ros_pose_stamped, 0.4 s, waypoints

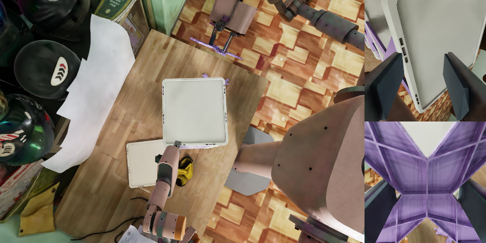R 457 -242 623, -1 77 -63, 92 -24 -31, 54. L 434 150 583, 8 -66 -75, 25 -71 66, 35. Camera 406 157 1360, 7 -13 -99, -90 -43 -1
right_pose: {position: {x: 0.4572, y: -0.2422, z: 0.6231}, orientation: {x: -0.752, y: -0.501, z: -0.233, w: 0.359}}
right_gripper: {position: 0.0544}
left_pose: {position: {x: 0.4341, y: 0.1497, z: 0.5833}, orientation: {x: 0.925, y: 0.133, z: -0.008, w: 0.355}}
left_gripper: {position: 0.0348}

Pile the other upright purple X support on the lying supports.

right_pose: {position: {x: 0.4548, y: -0.3117, z: 0.5378}, orientation: {x: -0.872, y: -0.389, z: -0.147, w: 0.257}}
right_gripper: {position: 0.0167}
left_pose: {position: {x: 0.3986, y: 0.1199, z: 0.5870}, orientation: {x: 0.976, y: 0.159, z: 0.028, w: 0.145}}
left_gripper: {position: 0.0344}
